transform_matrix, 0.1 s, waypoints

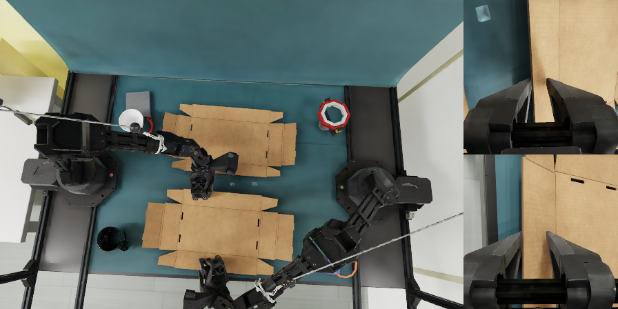R -268 61 19, 45 53 -72, 86 -4 50, 23. L -36 55 37, -50 -21 -84, -86 5 50, 15. Camera -151 -23 1026, 24 1 -97, 5 -100 0
right matrix: -0.240 0.863 0.446 -0.268 0.846 -0.039 0.531 0.061 0.476 0.504 -0.721 0.019; gripper: 0.023
left matrix: 0.062 -0.864 -0.500 -0.036 -0.975 0.054 -0.215 0.055 0.212 0.501 -0.839 0.037; gripper: 0.015

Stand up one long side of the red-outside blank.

right matrix: -0.208 0.859 0.468 -0.254 0.862 -0.065 0.502 0.062 0.462 0.508 -0.727 0.031; gripper: 0.018
left matrix: 0.059 -0.861 -0.504 -0.043 -0.977 0.055 -0.207 0.059 0.206 0.505 -0.838 0.041; gripper: 0.009
